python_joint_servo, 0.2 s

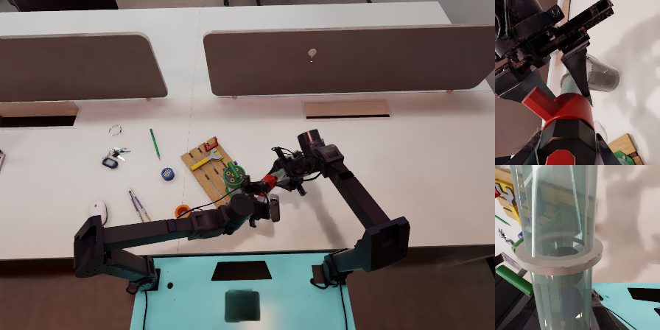R joints 17 82 70 -55 -37 71, 274 -111 164, 8 66 -74, -71 -49 -51, 35. L joints -72 84 58 0 -30 53, 223 -76 200, 69 -58 -43, -57 -8 -81, 42. Camera -112 -27 968, 48 0 -88, -3 -100 -1
right.servo_j([0.292, 1.437, 1.217, -0.959, -0.652, 1.242])
right.gripper.move(0.035)
left.servo_j([-1.249, 1.472, 1.005, -0.008, -0.522, 0.926])
left.gripper.move(0.042)

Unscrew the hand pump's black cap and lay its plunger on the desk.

right.servo_j([0.293, 1.437, 1.217, -0.959, -0.657, 1.236])
right.gripper.move(0.000)
left.servo_j([-1.245, 1.467, 0.997, -0.006, -0.512, 0.414])
left.gripper.move(0.000)
